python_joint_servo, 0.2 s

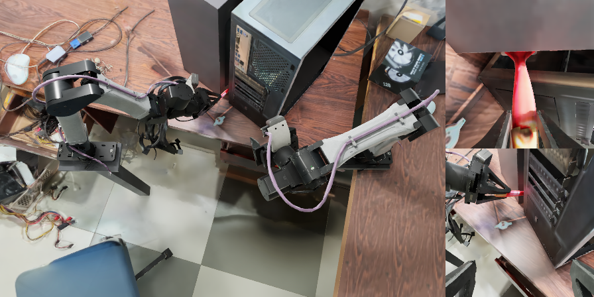R joints 115 100 82 -68 59 86, -5 -117 222, 77 39 -51, 46 -89 0, 74. L joints -73 108 45 36 -12 -87, 176 27 91, 46 -77 -45, 9 -46 88, 19. Camera -287 -6 979, 30 1 -95, 1 -100 -1
right.servo_j([2.004, 1.739, 1.429, -1.194, 1.037, 1.494])
right.gripper.move(0.074)
left.servo_j([-1.267, 1.882, 0.788, 0.625, -0.206, -1.512])
left.gripper.move(0.019)

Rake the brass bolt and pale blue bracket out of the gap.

right.gripper.move(0.075)
left.servo_j([-1.267, 1.912, 0.762, 0.691, -0.205, -1.515])
left.gripper.move(0.000)
